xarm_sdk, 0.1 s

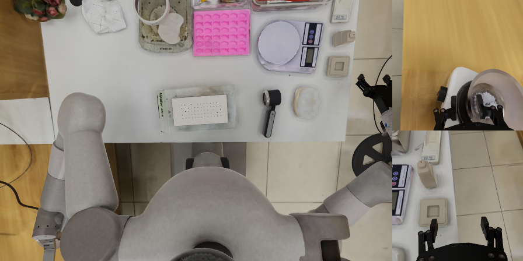R 317 -519 111, 71 -3 -71, -4 -100 0, 70. L -244 541 118, -68 30 -67, 10 94 32, 31. Camera 304 -2 863, -19 5 -98, -2 -100 -5
right.set_servo_cartesian([317.5, -519.0, 111.3, -179.9, -45.1, -2.7])
right.set_gripper_position(839)
left.set_servo_cartesian([-244.1, 541.1, 117.7, 154.2, -41.9, -168.0])
left.set_gripper_position(378)

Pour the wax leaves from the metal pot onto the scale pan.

right.set_servo_cartesian([317.3, -519.2, 111.0, -179.9, -45.1, -2.7])
right.set_gripper_position(850)
left.set_servo_cartesian([-248.4, 544.9, 110.0, 154.2, -41.9, -168.4])
left.set_gripper_position(0)
